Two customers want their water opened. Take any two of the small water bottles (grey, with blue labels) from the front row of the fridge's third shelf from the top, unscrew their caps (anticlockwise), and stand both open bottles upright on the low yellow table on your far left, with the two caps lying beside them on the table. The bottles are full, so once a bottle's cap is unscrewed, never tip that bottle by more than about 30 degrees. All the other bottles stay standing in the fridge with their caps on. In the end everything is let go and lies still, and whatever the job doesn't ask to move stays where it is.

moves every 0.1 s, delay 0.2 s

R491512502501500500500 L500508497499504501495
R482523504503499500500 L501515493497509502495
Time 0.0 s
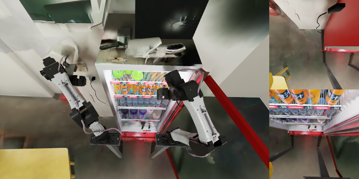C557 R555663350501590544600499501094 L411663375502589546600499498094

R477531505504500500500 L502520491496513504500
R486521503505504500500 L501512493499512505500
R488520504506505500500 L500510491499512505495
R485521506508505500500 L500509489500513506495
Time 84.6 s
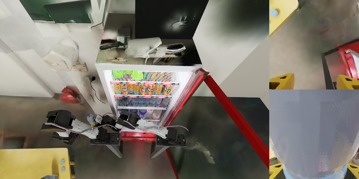C557 R412770348404522518519500598054 L382765313473596511541501591046

L527441538504518505500
L528442538504517504500
L529443538504517503500
L529445538505516503500
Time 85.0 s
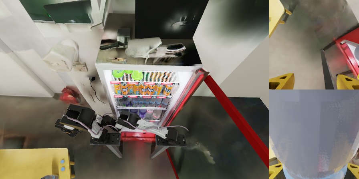C557 R412770348404522518519500598054 L394747324476596516559501581046

L524443541505514505500
L519456541506508506500
L519472538506503506500
L518484530504498503500
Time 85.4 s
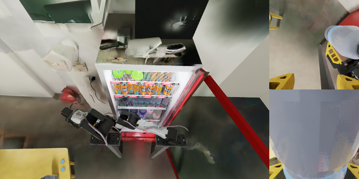C557 R412770348404522518519500598054 L408732335482596521576500566046

L512497522503495502500
L505506517503493501500
L502512513502493501500
L505514505500494498500
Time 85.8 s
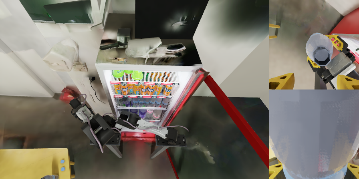C557 R412770348404522518519500598054 L414729345480594526579500561046

L502512502500495499500
L499509502500496500500
L499509502
L500509501
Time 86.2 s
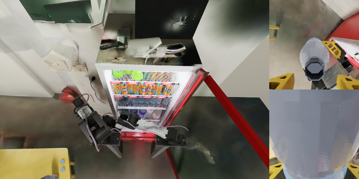C557 R412770348404522518519500598054 L415733348478594526577500563046

L499508501
L500508501
L499508502
L500505501
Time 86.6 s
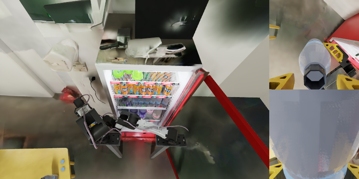C557 R412770348404522518519500598054 L414737348478594525577501564046

L501503500
hold
hold
hold
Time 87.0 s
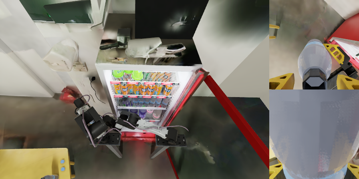C557 R412770348404522518519500598054 L414738349478594525577501564046

L501499501501498499460
L501499501501499499460
L500499501501499500477
L500499501501499500478
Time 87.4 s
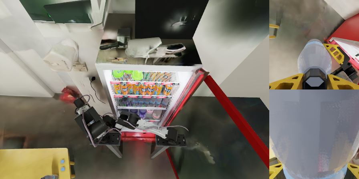C557 R412770348404522518519500598054 L414738349478594525576501565023

L501499501501499499478
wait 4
R500500500500500500540
R500500500500500500540
R500502499500500499532
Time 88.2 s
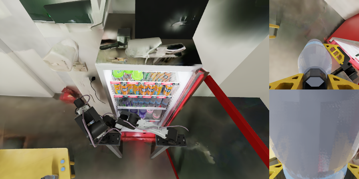C557 R412770348404521518519500598058 L414738349478594524576501565023

R506514498499500495500 L497497503
R507517498499500495500 L498497503501503502490
R507517498499500495500 L498497503501503502490
R506516497498500495500 L498497503501503501490
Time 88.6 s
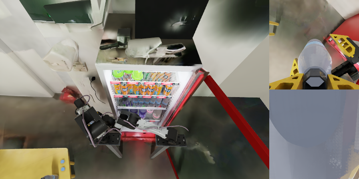C557 R410765349403516519519499598094 L414739348479595523574500567023

R506515497499500496500 L498497503
R506513498499500497500 L499498503
R506512498499500497500 L485498506501498500490
R505510498 L470498509501493500490
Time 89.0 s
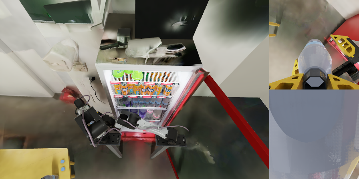C557 R410766349403518519519499598094 L414739348478595523575501566023

R503507499 L456497512501489500490
R502503500 L460493512501491503490
R501503500 L457494508502491504490
R501503499 L455499501501489503490
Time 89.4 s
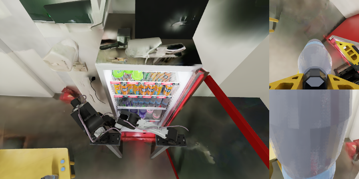C557 R411769348404521518519499598094 L408740349480596521571499570023

R501503499 L449504496499486502490
R501503500 L461501497499490503490
R501503500 L462503492500490504490
R501503500 L461506486500488504490
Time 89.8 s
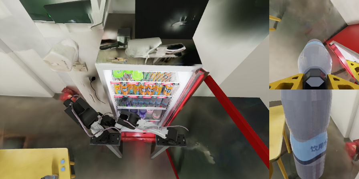C557 R411768348404521518519499598094 L397742349479596519563498578023

R501503499 L455511480499485503490
R501503499 L466507485498489502490
R501503500 L466507484498489502490
R501504500 L463508481499488503490
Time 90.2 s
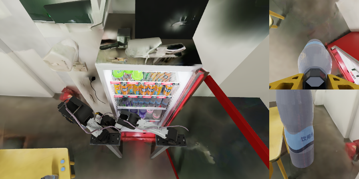C557 R411768348404520518519499598094 L388745345476596517553498585023

R501503499 L457512476499486503490
R501503499 L466508481499489503490
R501503500 L468509481499490502490
R501503500 L465510479499489502490
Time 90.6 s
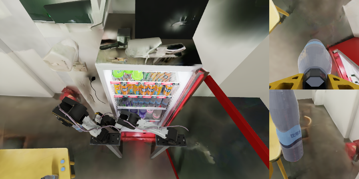C557 R411768348404520518519499598094 L379749339475596514543499590023

R501503500 L458514475499487502490
L466509480498490503490
L467509480498491503490
L465511478498490502490
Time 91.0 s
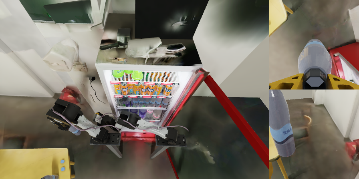C557 R412769348404521518519499598094 L371754332474596511533498594023

L459515472498488502490
L468510478499491502490
L468509478499491503490
L466511477498491503490
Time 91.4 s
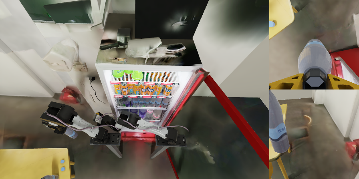C557 R412769348404521518519499598094 L362759326474596508525499597023

L460515472498490502490
L469511476498492502490
L469510476498492502490
L468512475498492502490
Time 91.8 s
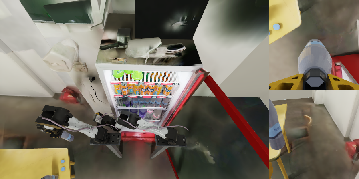C557 R412769348404521518519499598094 L353763320473596506517499599023

L463516471498491502490
L472511475498492501490
L473511474498492501490
L470513474498492501490
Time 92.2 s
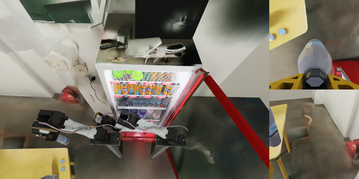C557 R412769348404521518519499598094 L344767314472596504510499599023

L463516470498491501490
L472511474498493501490
L472511473498493502490
L469512473498493501490
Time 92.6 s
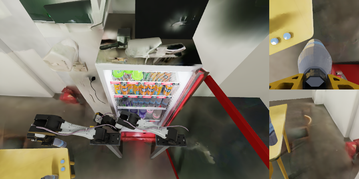C557 R412769348404521518519499598094 L336772308472596502504499600023

L463516469498492502490
L472511474498494502490
L473511473498494502490
L471513473498494501490
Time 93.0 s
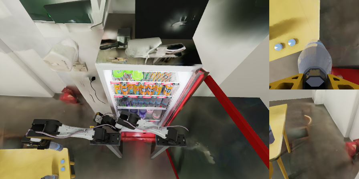C557 R412769348404521518519499598094 L328777302472596501499499600023

L464517469498493502490
L473511474498494502490
L477516476498495502490
L478522478498495501490
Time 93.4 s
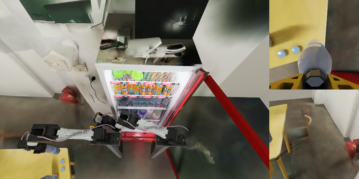C557 R412769348404521518519499598094 L320782295472596500494499600023

L476527479498495502490
L485529482498496501490
L493526485498497501490
L495521489498497501490
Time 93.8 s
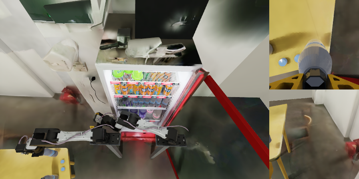C557 R412769348404521518519499598094 L314790291472596499492499600023

L494516490498497502490
L491511490498498503490
L490505490497498503490
L489503490497497504490
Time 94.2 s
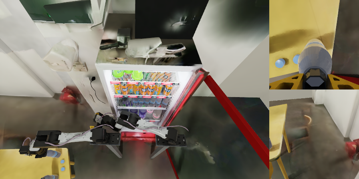C557 R412769348404521518519499598094 L315799290474597499491499600023

L490503490497498504490
L491505490498498503490
L492507490498497502490
L493507490498497502490
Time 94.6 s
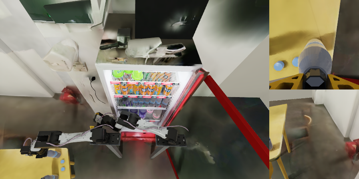C557 R412769348404521518519499598094 L314802290473596499491499600023

L495504491498497502490
L496503491498497502490
L497503491498498501490
L497503491498498501490
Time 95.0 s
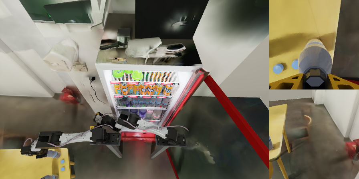C557 R412769348404521518519499598094 L313803290472596499491499600023

L497502491498497501490
L497503491498497501490
L498503491498498501490
L499502493
L501503494
L501502495
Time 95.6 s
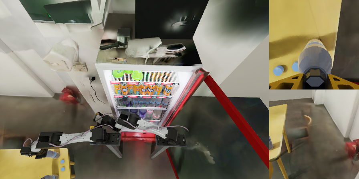C557 R412769348404521518519499598094 L312803290471596499491499600023

L501502496
L502502496
L502502497
L502502497
L503502498
L503502498
